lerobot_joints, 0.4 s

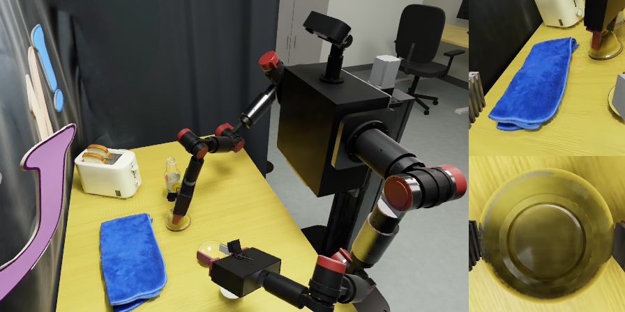R joints 144 -105 -119 -65 -1 105 50, 515 -113 47, 33 -12 -94, -34 -94 0, 70. L joints -91 -97 78 -134 -60 91 69, 461 221 214, 51 -82 -27, -83 -39 -40, 69. Torso joints 507. Base. Head 0 57. Camera 559 711 847, -25 -79 -56, -95 30 0
{"right_j1.pos": 143.5, "right_j2.pos": -104.9, "right_j3.pos": -119.1, "right_j4.pos": -64.9, "right_j5.pos": -0.8, "right_j6.pos": 105.3, "right_j7.pos": 50.3, "right_grip.pos": 99, "left_j1.pos": -91.5, "left_j2.pos": -96.7, "left_j3.pos": 78.2, "left_j4.pos": -134.0, "left_j5.pos": -60.2, "left_j6.pos": 91.2, "left_j7.pos": 69.4, "left_grip.pos": 99, "t1.pos": 506.9, "forward.pos": 0.0, "left.pos": 0.0, "turn_left.pos": 0.0, "pan.pos": 0.0, "tilt.pos": 57.2}

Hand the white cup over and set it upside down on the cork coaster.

{"right_j1.pos": 143.7, "right_j2.pos": -105.0, "right_j3.pos": -118.9, "right_j4.pos": -65.0, "right_j5.pos": -0.7, "right_j6.pos": 106.1, "right_j7.pos": 50.2, "right_grip.pos": 100, "left_j1.pos": -91.5, "left_j2.pos": -96.9, "left_j3.pos": 78.0, "left_j4.pos": -134.0, "left_j5.pos": -60.1, "left_j6.pos": 91.4, "left_j7.pos": 69.5, "left_grip.pos": 100, "t1.pos": 506.9, "forward.pos": 0.0, "left.pos": 0.0, "turn_left.pos": 0.0, "pan.pos": 0.0, "tilt.pos": 57.1}
